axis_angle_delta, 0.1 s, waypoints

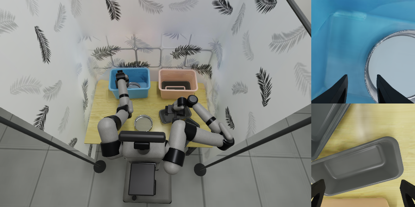R 306 -187 184, 0 0 -100, 4 100 0, 89. L 598 225 100, 33 9 -94, 24 -97 -1, 34. Camera -185 -43 1275, 47 -1 -88, 2 -100 2

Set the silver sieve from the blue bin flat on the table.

left position: 0.1 -0.5 -0.5; rotation: -0.88 0.05 -0.47 1.0; gripper: 3.4
